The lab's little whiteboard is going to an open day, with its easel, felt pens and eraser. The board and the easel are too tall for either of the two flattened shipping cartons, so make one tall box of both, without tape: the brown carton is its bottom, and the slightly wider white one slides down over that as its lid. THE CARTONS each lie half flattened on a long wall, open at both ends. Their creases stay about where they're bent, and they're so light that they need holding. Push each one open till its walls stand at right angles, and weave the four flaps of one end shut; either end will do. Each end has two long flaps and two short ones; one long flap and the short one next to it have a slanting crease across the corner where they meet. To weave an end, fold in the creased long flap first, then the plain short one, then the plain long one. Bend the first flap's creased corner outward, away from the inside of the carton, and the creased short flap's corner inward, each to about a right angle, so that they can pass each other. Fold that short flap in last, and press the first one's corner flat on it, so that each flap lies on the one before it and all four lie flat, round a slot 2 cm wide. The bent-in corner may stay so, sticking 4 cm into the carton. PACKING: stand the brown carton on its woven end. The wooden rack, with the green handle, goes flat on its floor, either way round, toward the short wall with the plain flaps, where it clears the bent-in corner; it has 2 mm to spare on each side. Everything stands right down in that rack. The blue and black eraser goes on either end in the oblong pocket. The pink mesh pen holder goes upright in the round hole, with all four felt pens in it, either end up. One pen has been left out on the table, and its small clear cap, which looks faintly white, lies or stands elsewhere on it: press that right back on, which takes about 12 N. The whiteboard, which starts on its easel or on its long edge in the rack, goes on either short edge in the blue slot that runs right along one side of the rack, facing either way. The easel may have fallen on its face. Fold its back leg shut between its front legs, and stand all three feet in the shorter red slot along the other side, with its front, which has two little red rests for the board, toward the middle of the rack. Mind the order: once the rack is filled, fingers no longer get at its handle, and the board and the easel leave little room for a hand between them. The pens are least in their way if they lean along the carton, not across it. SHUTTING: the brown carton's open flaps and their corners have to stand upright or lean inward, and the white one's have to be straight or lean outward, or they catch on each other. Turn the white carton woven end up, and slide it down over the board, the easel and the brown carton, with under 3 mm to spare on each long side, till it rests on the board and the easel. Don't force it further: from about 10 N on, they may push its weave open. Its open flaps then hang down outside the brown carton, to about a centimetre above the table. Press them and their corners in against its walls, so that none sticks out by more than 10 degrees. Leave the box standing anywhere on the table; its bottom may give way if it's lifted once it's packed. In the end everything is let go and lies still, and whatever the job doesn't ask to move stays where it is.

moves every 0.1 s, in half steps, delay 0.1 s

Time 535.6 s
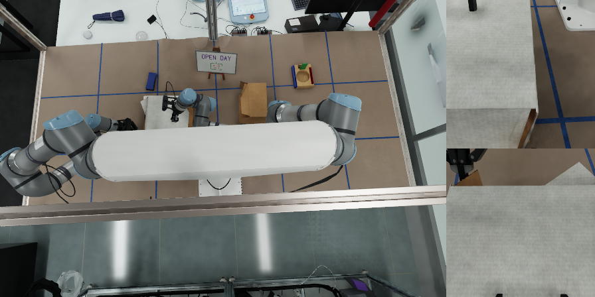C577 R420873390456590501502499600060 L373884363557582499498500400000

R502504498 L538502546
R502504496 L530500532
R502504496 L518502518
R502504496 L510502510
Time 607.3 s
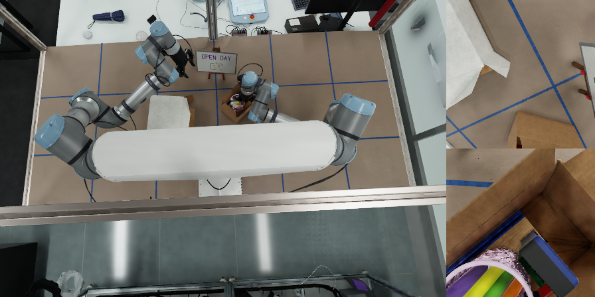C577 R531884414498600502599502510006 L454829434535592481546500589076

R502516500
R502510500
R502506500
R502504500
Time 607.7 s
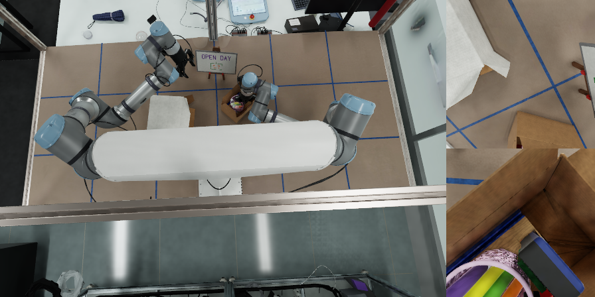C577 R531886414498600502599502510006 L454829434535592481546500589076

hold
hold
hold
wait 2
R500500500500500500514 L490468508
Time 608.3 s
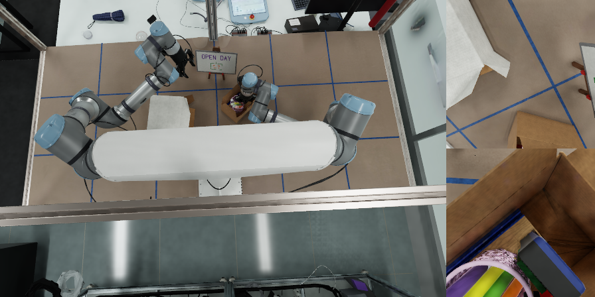C577 R531886414498600502599502510006 L454829434535592481546500589076

R500500500500500500511 L482434514500500504500
R500456500500500500510 L474400522502500504500
R500414500500500500511 L468378524504502506500
R500372502500500500508 L466366526504502506500
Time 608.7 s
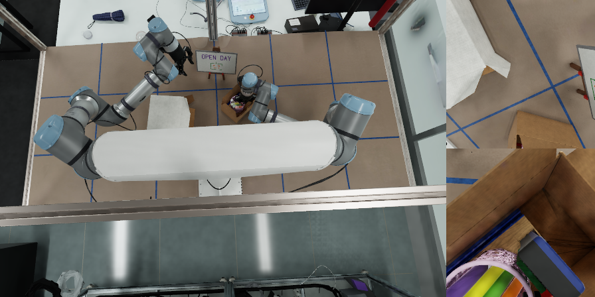C577 R532885414498600501600502510018 L451821436534592482546501589076

R496342506 L464362528504502506500
R486326530498518498500 L464360528504500506500
R478320552494534496500 L464358528504500506500
R464322584490558492500 L472392520
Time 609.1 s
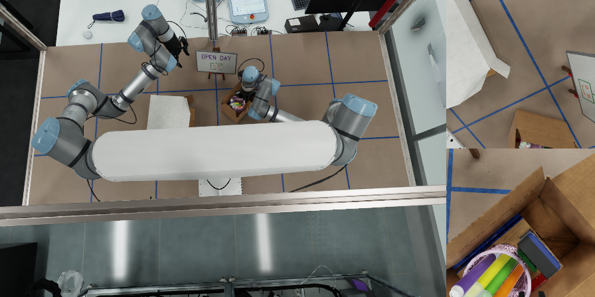C577 R531866416499600501600501506016 L447805439532593483546501589076

R454326608488578490500 L482424512
R446354626486592488500 L490456506
R440380638484600486500 L494476502
R438416646484606484500 L498488502
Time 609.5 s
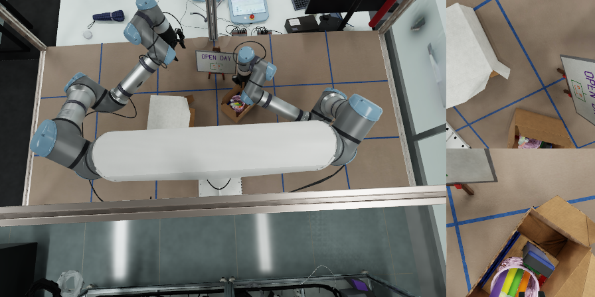C577 R525848429503600495597496474016 L445796441530594484546501589076

R436444650482608484500 L500492500
R434464652482610484500 L500496500
R434478654482610484500
R434488654484610484500
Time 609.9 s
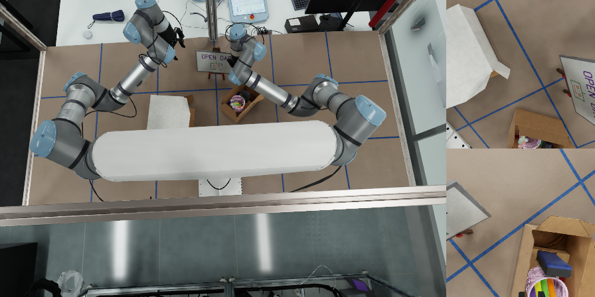C577 R518842447506599486575486436016 L445795441530594484546500589076

R432494654484610484500
R432506654484610484500
R432518654484610484500
R434530654482610484500
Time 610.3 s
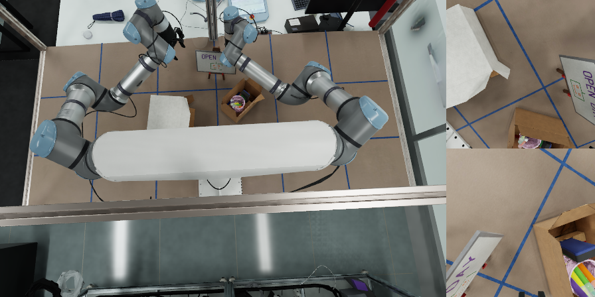C577 R510843465504597477538477410016 L445795441530594484546500589076

R436538650484608484500
R452532616486584488500
R468520578492558492500
R484508542496534496500
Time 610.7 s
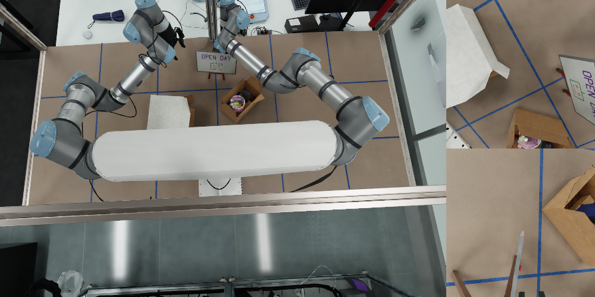C577 R503849482499595470498470405016 L445795441530594484546500589076

R492500522498518498500
R496496510500508500500
R496492506
R496492504
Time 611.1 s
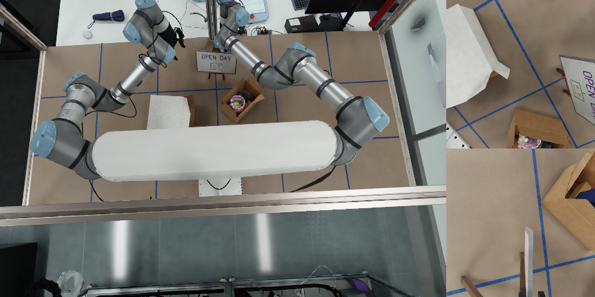C577 R502849484498595469491469405016 L445795441530594484546500589076

R496492504
R498494502
R498496502
hold
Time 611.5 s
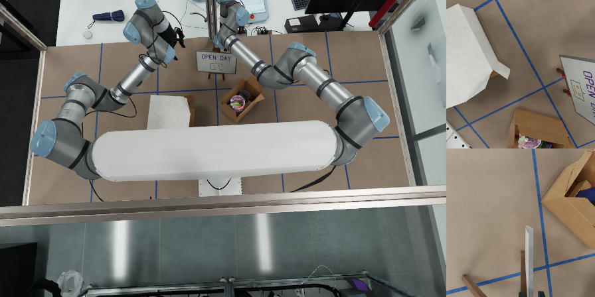C577 R502849484497595469490469405016 L445795441530594484546500589076

hold
hold
hold
hold
R500526492500500500520
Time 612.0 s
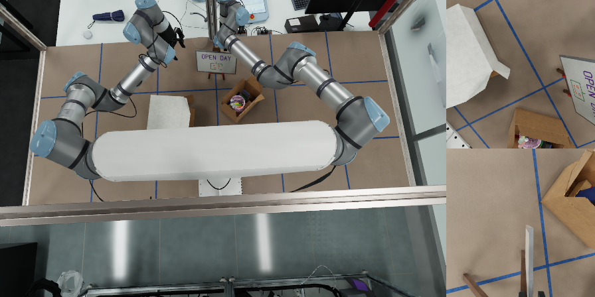C577 R502848484497595469491469405016 L445795441530594484546500589076

R500548486500500500520
R500562480500500500520
R500576474498500500520
R500574474498500500512
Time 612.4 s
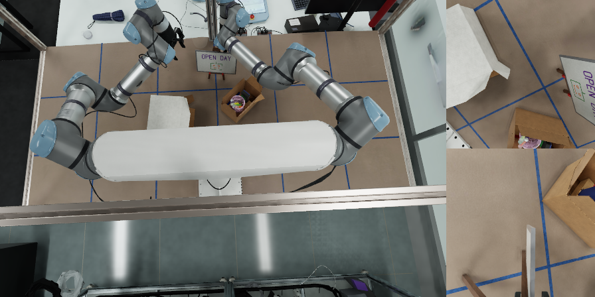C577 R501853483497595470491469405037 L445795441530594484546500589076

R500572476
R500556480
R502540486
R502526490
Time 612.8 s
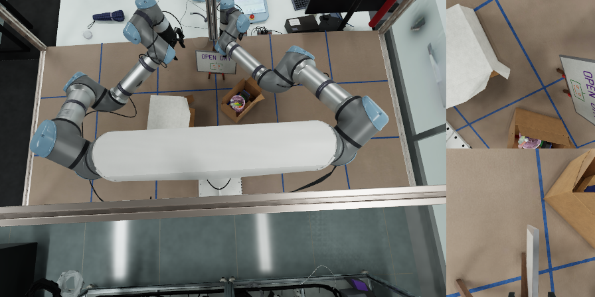C577 R501859481496595469491469405036 L445795441530594484546500589076

R502518492
R502514494
R502512494
R502510496
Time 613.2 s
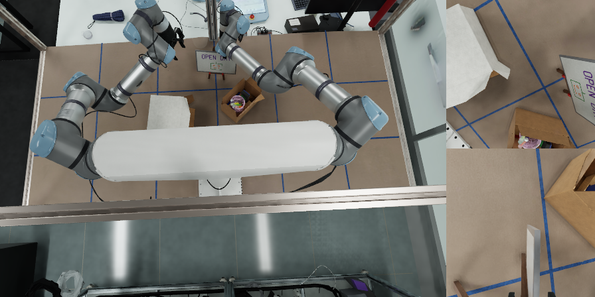C577 R501861481497595469491469405036 L445795441530594484546500589076

R502506496
R502504498
hold
hold
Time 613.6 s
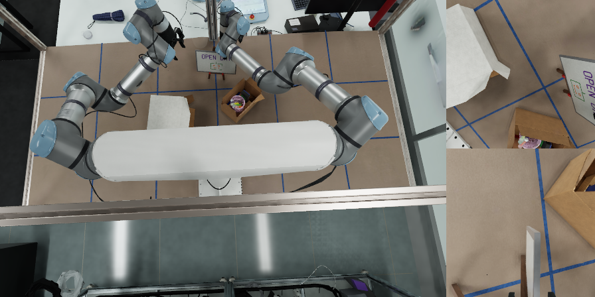C577 R501862480497595469491469406036 L445795441530594484546500589076

R498496500
R498496502
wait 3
R496496502
R496496502
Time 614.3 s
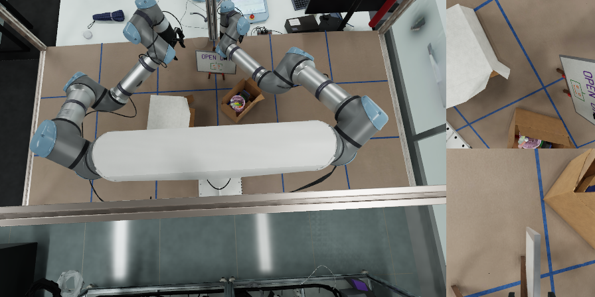C577 R501862480497595469491468406036 L445795441530594484546500589076

hold
hold
hold
hold
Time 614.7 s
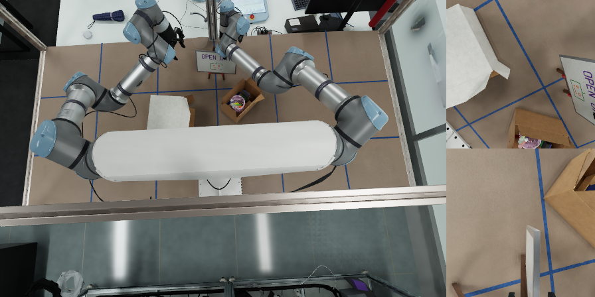C577 R501862480497595469491469405036 L445795441530594484546500589076

hold
R502500500500500500464 L500500500500500500460
R502500500500500500464 L500500500500500500460
R502500500500500500464 L500500500500500500460
hold
